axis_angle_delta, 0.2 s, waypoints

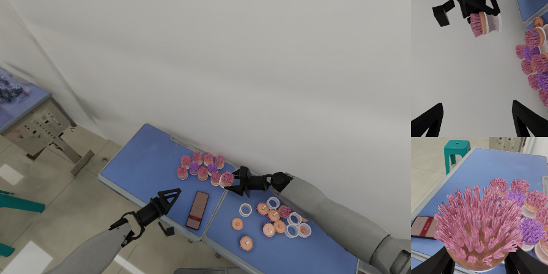R 477 -38 158, 18 90 -40, 98 -20 0, 46. L 399 163 243, 63 -76 -16, 9 27 -96, 70. Base. Camera 161 61 972, 56 -1 -83, -1 -100 0

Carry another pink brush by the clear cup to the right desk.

right position: -0.4 0.3 0.5; rotation: 0.38 -0.17 0.91 1.9; gripper: 4.0
left position: -0.1 -0.2 -0.2; rotation: 0.40 -0.82 -0.42 7.9; gripper: 7.1
base: 0.0 0.0 0.0
